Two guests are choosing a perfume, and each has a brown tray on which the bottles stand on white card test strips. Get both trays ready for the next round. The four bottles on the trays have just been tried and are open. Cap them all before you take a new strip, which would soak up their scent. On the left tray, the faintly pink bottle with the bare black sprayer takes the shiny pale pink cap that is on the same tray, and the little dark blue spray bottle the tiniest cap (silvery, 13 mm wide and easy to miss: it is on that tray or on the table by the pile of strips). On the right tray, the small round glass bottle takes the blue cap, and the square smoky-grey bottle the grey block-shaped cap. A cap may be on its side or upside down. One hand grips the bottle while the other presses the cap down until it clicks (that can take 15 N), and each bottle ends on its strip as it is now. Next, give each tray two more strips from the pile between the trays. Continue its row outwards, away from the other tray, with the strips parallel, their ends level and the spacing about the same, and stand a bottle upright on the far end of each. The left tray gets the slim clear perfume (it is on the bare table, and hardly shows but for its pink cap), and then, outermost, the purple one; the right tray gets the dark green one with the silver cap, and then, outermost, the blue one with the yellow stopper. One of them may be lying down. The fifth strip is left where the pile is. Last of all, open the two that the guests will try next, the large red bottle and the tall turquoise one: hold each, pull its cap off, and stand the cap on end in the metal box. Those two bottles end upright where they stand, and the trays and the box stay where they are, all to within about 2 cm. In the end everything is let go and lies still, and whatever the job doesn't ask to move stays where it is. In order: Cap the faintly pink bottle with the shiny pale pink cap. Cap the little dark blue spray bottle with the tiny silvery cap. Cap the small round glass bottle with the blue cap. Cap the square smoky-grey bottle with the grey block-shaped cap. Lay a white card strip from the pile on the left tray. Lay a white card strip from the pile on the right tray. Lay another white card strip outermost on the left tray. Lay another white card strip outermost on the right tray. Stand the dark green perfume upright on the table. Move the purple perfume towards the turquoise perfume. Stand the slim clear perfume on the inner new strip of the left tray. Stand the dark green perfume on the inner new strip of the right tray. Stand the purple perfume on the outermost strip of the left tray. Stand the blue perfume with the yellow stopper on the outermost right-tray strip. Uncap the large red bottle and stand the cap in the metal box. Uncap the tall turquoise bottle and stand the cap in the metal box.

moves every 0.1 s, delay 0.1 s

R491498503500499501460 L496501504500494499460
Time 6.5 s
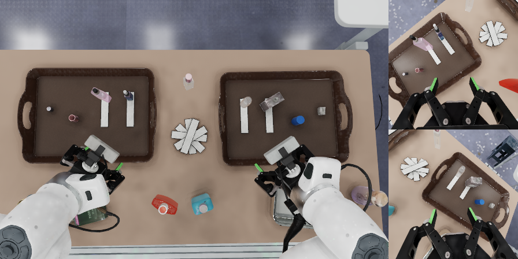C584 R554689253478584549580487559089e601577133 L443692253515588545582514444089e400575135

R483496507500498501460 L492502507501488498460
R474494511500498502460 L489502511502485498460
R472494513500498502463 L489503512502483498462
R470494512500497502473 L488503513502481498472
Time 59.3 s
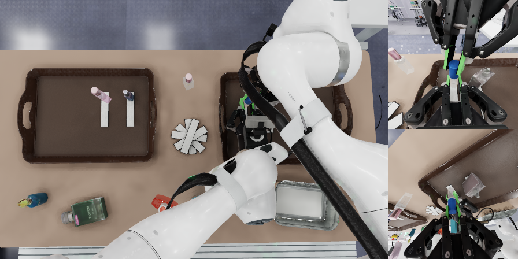C584 R542691291483594470586500449025e584614199 L542703293500541591600500500024e450618185

R500508501
R500511500
R500513501
R500514501
R500511501
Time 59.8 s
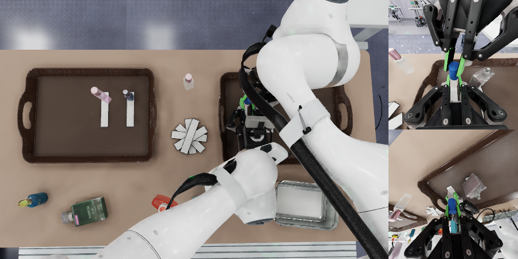C584 R542692291483594470586500449025e584614199 L542703293500541591600500499024e450618185

R500511501
R500511501
R500511501
R500511501
R500511501
R500511501
R500511501
R500511501
R500511501
R500511501
R500511501
R500511501
R500506500501501500514 L500499500500500500516
R500500500501501500514 L500499499500500500516
R500501500500500500514 L500499499500500500516
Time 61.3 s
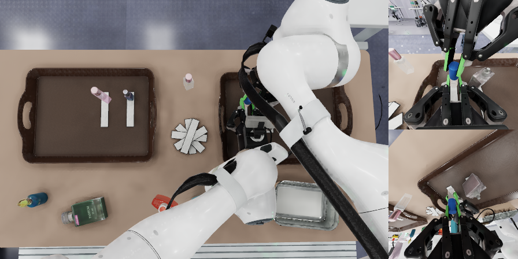C584 R542692291482594471586500448032e584613199 L542702293500541591600500499031e450618185

R500500500500500500507 L499501499500500500509
L498504500
hold
R501485499 L501497494
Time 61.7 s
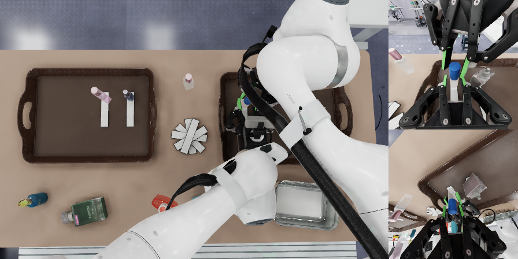C584 R541692291483594471586500448039e585613198 L542703293500541591600500499040e450618184

R502470500 L501494489
R502469499 L500493489
R510486499499497500500 L498490485
R517501498499495500500 L498489480
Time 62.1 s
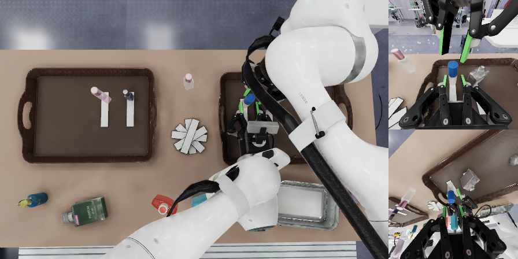C584 R543682290483594471586500450039e586612198 L543700289501541591600500499040e449615182

R527504499500493499500 L498491483
R530503498500493499500 L498496493
R530505496500492499500 L497503502
R529506496500492500500 L498502502
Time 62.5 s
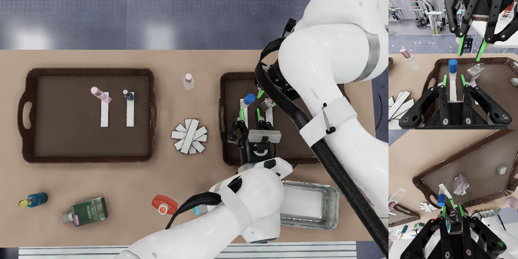C584 R554684289486594469591500459039e588611197 L542698285500541591600500499040e449611180

R530505496500493500500
R530505496501493500500
R530507497501492500500 L509494496500499501531
R529509497500492499500 L517487493500499501531
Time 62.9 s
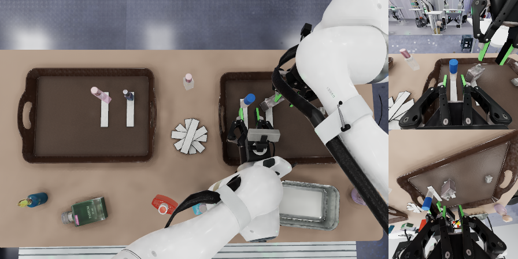C584 R567686288489594468595501469039e592608196 L543697284500541591600500499042e450613180

R528511497500493499500 L525492494500499500528
R528512497500493500500 L526503498499499500518
R528513497500493500500 L526510503499499500509
R528513497500493500500 L528506502
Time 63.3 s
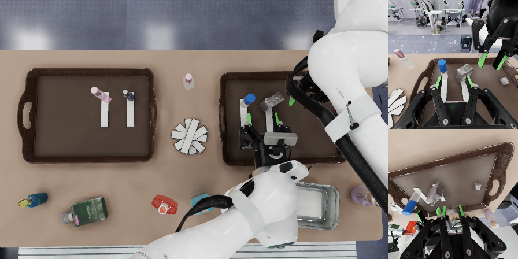C584 R578690287493594466598500479039e594607196 L554696283500542591600500500071e454618179

R527514497501493500500 L523503500
R527514497501493499500 L518504500
R527513497500493499500 L509503502
R524512497500493500500 L503500502
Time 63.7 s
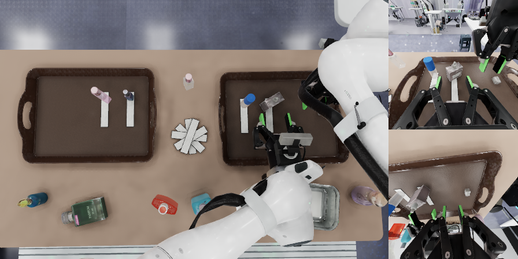C584 R589696285496594466599500490039e597606195 L562698282500542591600500500071e458625180

R516509499500496500500
R514507499501497500500
R513505499501496499500
R514507498500496499500
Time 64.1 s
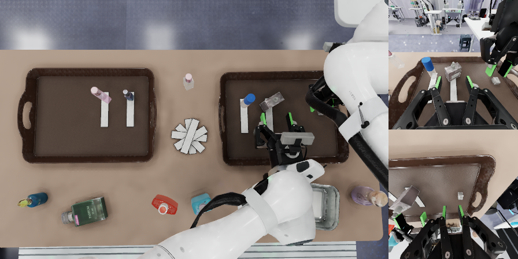C584 R596699285498594466600500495039e598606196 L562697283499542591600500501071e459626180

R511506498500497500500
R507504500
R507504500500498500500
R507503499
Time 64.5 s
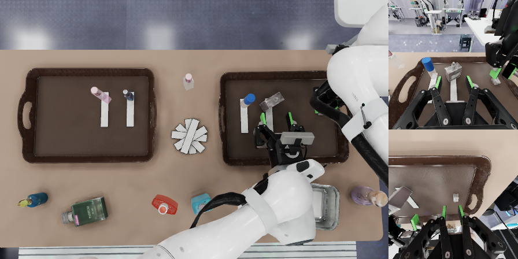C584 R599701284499594466600501499039e599606195 L562697283499542591600500501071e459626180

R508504499500498499500
R508504500
R507504500500498499500
R504502500
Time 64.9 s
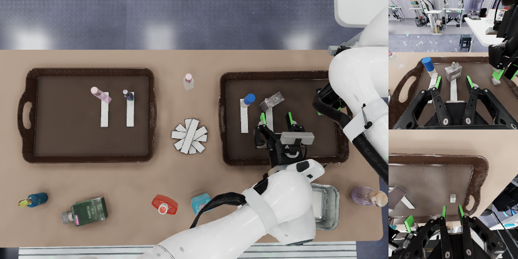C584 R602702284500594466600500501039e600606195 L561697283499542591600500501071e459626180

R502501500
hold
hold
R501511501 L500504506500499501500
R500520501501501500500 L500507512
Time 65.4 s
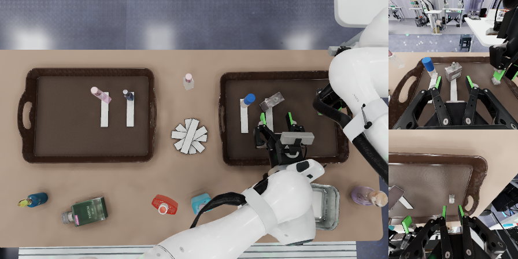C584 R602703284501594466600500501039e600607196 L561697283499542591600501501071e459628180

R500522500 L502511519
R500513500 L502512521
R499506500 L502509517
R499508501 L503506511
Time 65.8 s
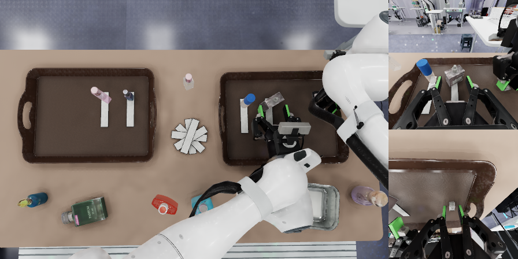C584 R602709284501594467600500501039e600608197 L561702290498542591600501502071e460634183

R499507500500500501462 L503504507
R499503500500500501462 L502504508
R500499500500500500465 L502503506500500499460
R500499500500500500476 L502501503500500499460
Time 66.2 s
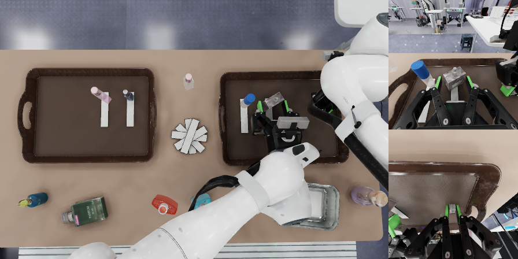C584 R602711284500594467600500501018e600608197 L561704293498542591600501502068e460637183

R500500500500500500483 L502500500501500500460
R500500500500500500483 L502500499501501500460
R500500500500500500483 L501500500501501500460
L501500500500500500460
